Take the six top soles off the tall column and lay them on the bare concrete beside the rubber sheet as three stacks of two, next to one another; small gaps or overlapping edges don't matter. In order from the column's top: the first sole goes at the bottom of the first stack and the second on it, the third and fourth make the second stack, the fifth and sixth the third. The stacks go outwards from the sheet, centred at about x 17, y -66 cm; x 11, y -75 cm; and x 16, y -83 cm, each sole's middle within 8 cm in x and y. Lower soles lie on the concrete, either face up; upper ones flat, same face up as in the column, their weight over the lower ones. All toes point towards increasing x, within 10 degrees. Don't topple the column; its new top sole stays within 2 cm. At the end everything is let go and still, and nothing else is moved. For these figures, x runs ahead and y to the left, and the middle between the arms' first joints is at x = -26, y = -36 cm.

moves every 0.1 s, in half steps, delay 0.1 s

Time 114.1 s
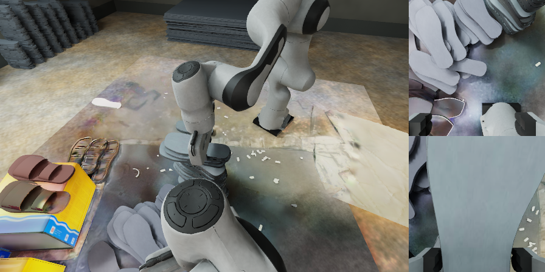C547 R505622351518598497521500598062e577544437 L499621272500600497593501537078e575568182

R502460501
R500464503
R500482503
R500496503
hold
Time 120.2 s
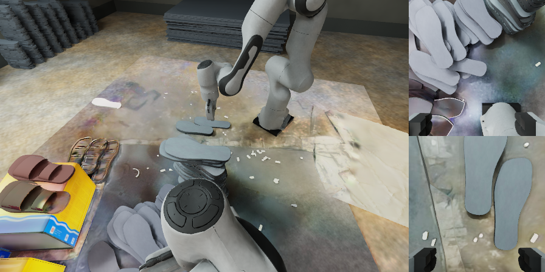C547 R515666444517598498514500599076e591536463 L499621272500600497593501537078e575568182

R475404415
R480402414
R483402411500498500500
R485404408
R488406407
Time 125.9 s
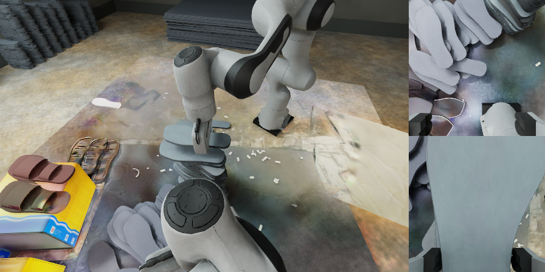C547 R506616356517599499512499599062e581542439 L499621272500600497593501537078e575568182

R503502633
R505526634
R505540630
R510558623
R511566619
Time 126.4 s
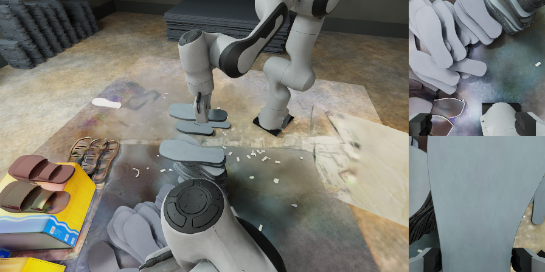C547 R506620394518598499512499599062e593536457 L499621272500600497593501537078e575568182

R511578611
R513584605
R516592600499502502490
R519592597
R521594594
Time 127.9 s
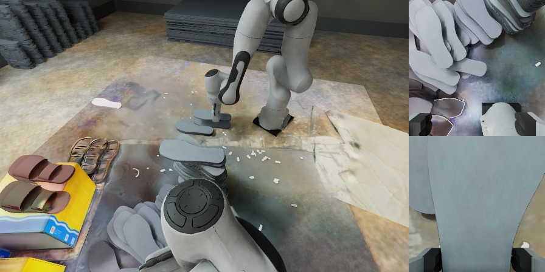C547 R524688464517598498513499599062e575540458 L499621272500600497593501537078e575568182

R502558504
R499538502
R499526502
R498510499
R501504498
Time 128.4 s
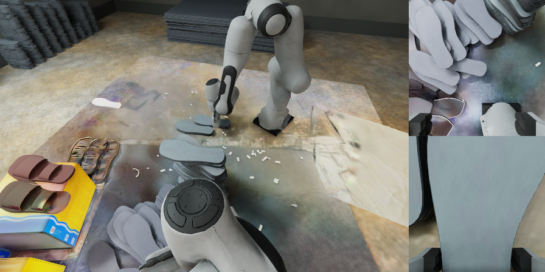C547 R525702465517598498513500599062e559549453 L499621272500600497593501537078e575568182

hold
hold
hold
hold
hold
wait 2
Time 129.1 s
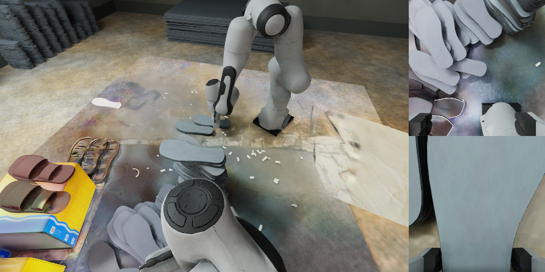C547 R525703465517599498513500599062e559549453 L499621272500600497593501537078e575568182

hold
R500498500500500500517
R500498500500500500517
R500498500500500500516
hold
hold
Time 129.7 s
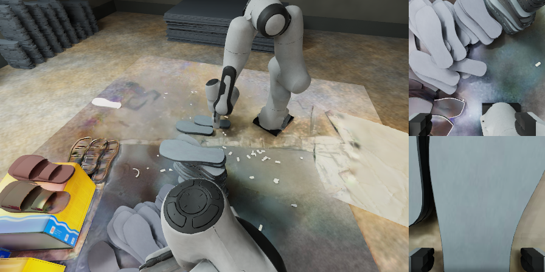C547 R525702465517599498513500599080e559549453 L499621272500600497593501537078e575568182

hold
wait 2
R500488500
R500476500
R497446493
R497428490
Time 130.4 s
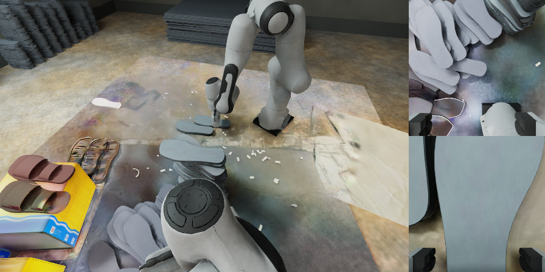C547 R525699465517599498513500599077e564547454 L499621272500600497593501537078e575568182

R487406471
R476396458
R463398434
R459404424
R459414414
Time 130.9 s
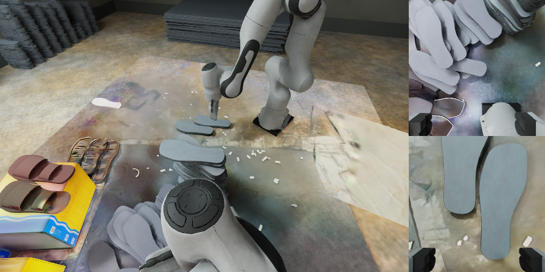C547 R519674454516599497513501599077e587536463 L499621272500600497593501537078e575568182

R460412412
R464408413
R466406414
R471408410
R475408408
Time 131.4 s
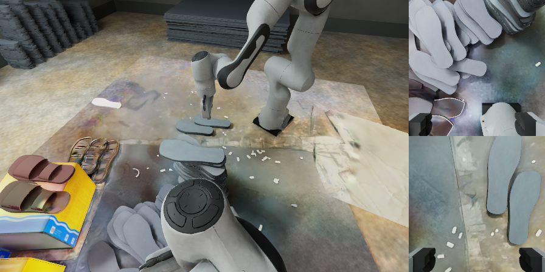C547 R509650431516599498513500599077e595535465 L499621272500600497593501537078e575568182

R479410406
R480412404
R482420398
R483426394
R484438385
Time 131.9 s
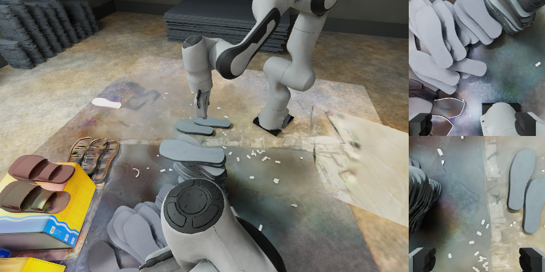C547 R505627405516599498513500599077e595535461 L499621272500600497593501537078e575568182

R485442381
R487460375
R487472370
R489492371
R489502374
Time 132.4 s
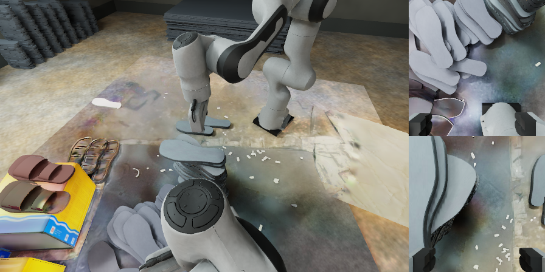C547 R502616373516599498513500599077e586538448 L499621272500600497593501537078e575568182

R491512395
R493514414
R495512445
R498508462
R498504482
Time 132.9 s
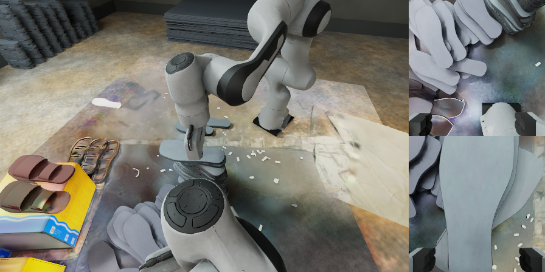C547 R501618352517599498513499599077e578545434 L499621272500600497593501537078e575568182

R499502492
hold
hold
hold
hold
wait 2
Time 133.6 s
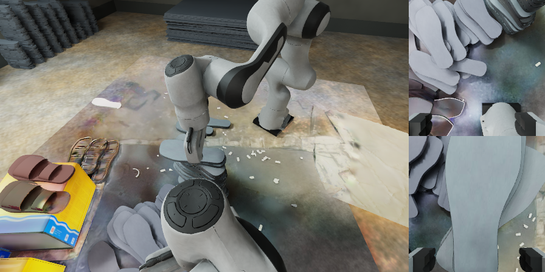C547 R501619350517599498513499599077e577546433 L499621272500600497593501537078e575568182

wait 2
R500512500
R501522498
R501536498
R501542498498498499500
R500536500
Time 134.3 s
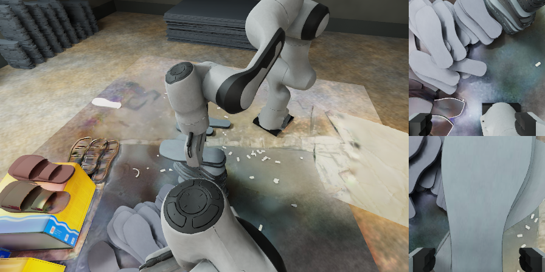C547 R501624350518598498513499599077e576546432 L499621272500600497593501537078e575568182

R500530500
R501516498
R503512500
R500504500499500502468
R500502500499500502468
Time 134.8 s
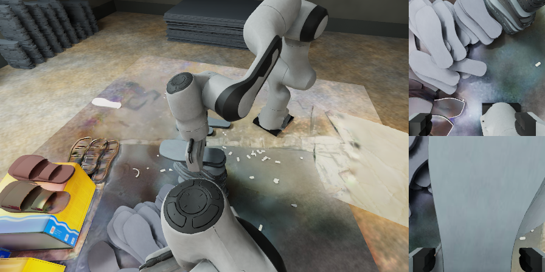C547 R501629350518598498512500599077e575547431 L499621272500600497593501537078e575568182

R500500500499500502482
R502500501500500500484
R502500501500500500484
R502500501500500500484
R502494501
R500488500
R500474500
R500464500
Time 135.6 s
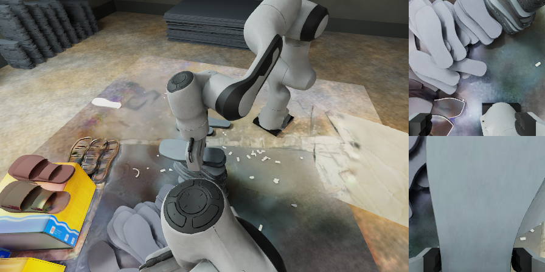C547 R501629350518598498512500599062e576547432 L499621272500600497593501537078e575568182

R499460502
R499466502
R499482502
R499496502
hold
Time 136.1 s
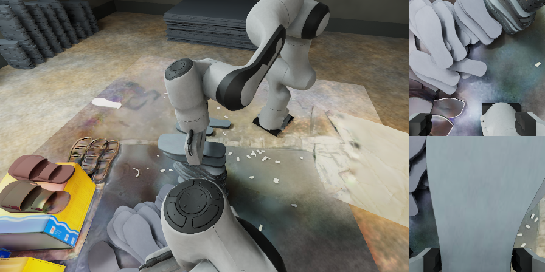C547 R501621350518598497512501599062e577546433 L499621272500600497593501537078e575568182

hold
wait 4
R501494516
R503490534
R508482575
R514480601
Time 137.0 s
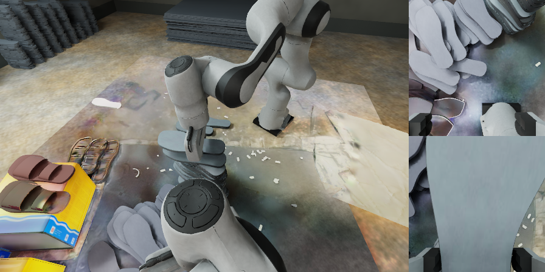C547 R501620355518598498512500599062e579544436 L499621272500600497593501537078e575568182

R517494628
R518510636
R517534638
R516544632
R516558625
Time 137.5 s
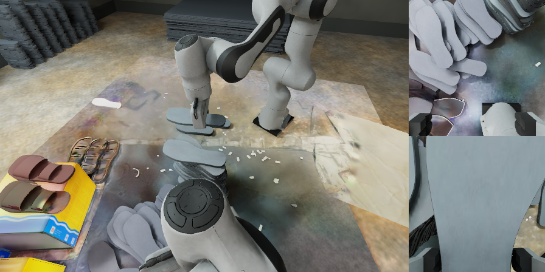C547 R504620384518598498513500599062e589537452 L499621272500600497593501537078e575568182

R516564622
R516572618
R515576617
R516582612
R514584611
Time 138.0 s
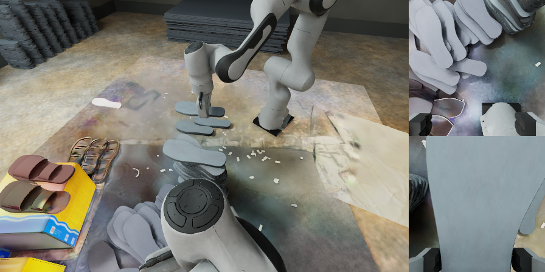C547 R507639420518598498513500599062e596535464 L499621272500600497593501537078e575568182

R512582610
R512582610
R511582611
R511582611
R510578613
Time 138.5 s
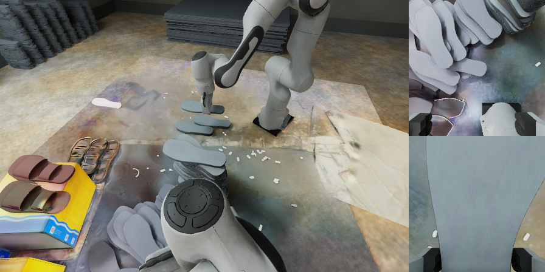C547 R511661449518598498513500599062e592536466 L499621272500600497593501537078e575568182

R510576616
R510576616
R512576614
R510580603
R507582593
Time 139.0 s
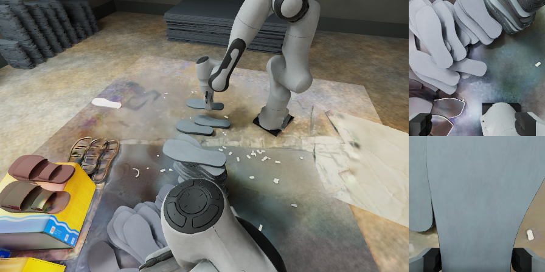C547 R514678477518598498512500599062e578539463 L499621272500600497593501537078e575568182

R502584566
R500582542
R498570516
R499560509
R499540504
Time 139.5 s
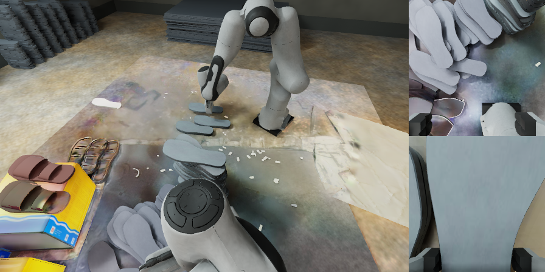C547 R515701494518598498512500599062e555552461 L499621272500600497593501537078e575568182

R499528502
R498512499
R498504499
hold
hold
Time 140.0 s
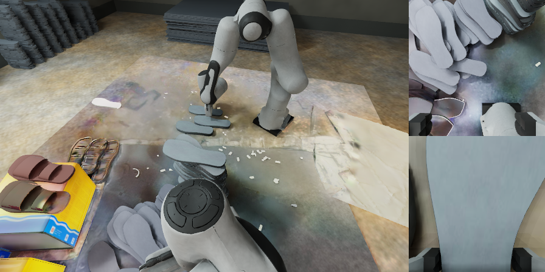C547 R515705494518598498512500599062e550556462 L499621272500600497593501537078e575568182

hold
hold
hold
R501500498502500501517
R501500498502500501517
R501500498500500500516
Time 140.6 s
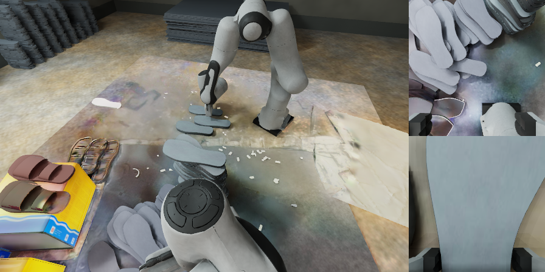C547 R515706494517598498512500599071e550556463 L499621272500600497593501537078e575568182

hold
hold
hold
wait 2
R500486500
R500474500
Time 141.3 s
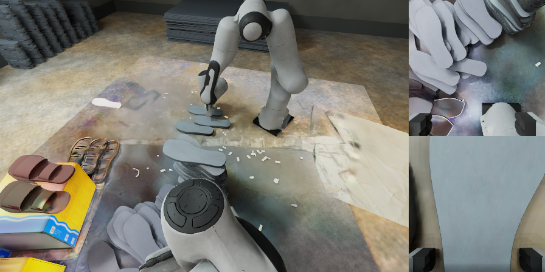C547 R515705494518598498512500599077e551555462 L499621272500600497593501537078e575568182

R500444493
R503426485
R502404457
R499396436
R497404409
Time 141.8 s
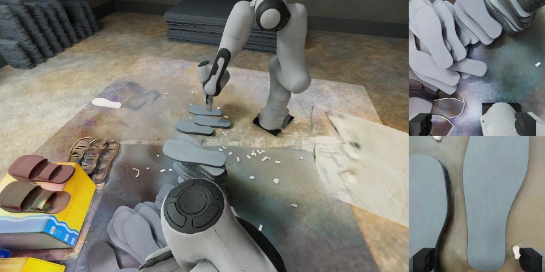C547 R514688488517598497512501599077e567545462 L499621272500600497593501537078e575568182

R496416399503502500500
R495426393
R492424391
R491422393500502500500
R490420394
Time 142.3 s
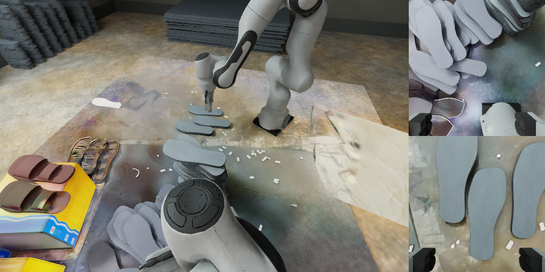C547 R512666460517599497513500599077e590536467 L499621272500600497593501537078e575568182

R493422394501504498500
R491420393
R489422391501504498500
R489422391
R492428388500502500500
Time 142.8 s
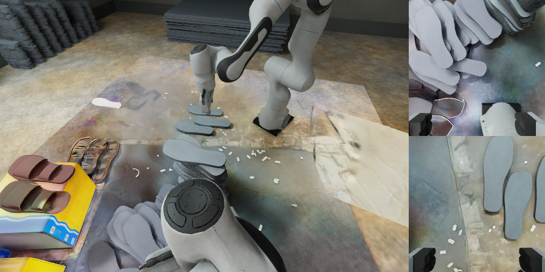C547 R510645432517598497516500599077e599535468 L499621272500600497593501537078e575568182

R490430387500504500500
R488438383
R486444379503502500500
R485454373503504500500
R488458373
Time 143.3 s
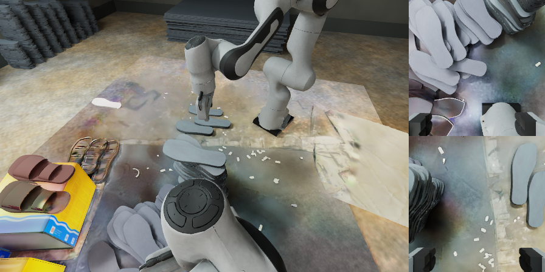C547 R507627401516599497519500598077e595535461 L499621272500600497593501537078e575568182

R485468371
R484476368501502498500
R484490368
R485496371500504500500
R487502392
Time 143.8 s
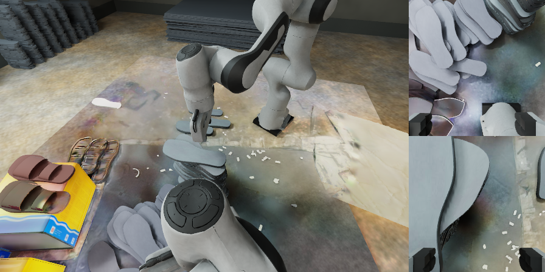C547 R504621367516599497521500598077e585539445 L499621272500600497593501537078e575568182

R490506411
R492506443
R492506460
R497504483
R499502494
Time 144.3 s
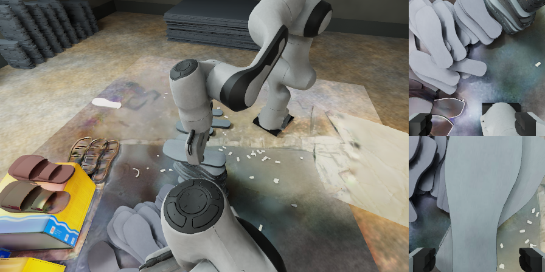C547 R502622350516599497521500598077e578545434 L499621272500600497593501537078e575568182

hold
hold
R500512497
R500524497
R498538499
R498544499500502500500
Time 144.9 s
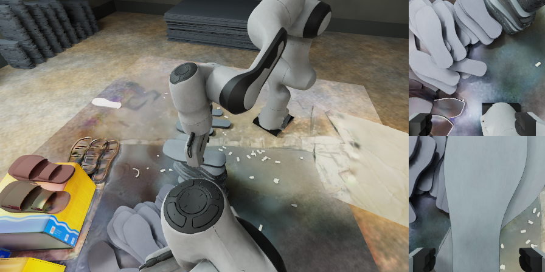C547 R502624350517599497522499598077e578545433 L499621272500600497593501537078e575568182

R498538499
R498530496
R500518497
R501512498
R498506499498498499468
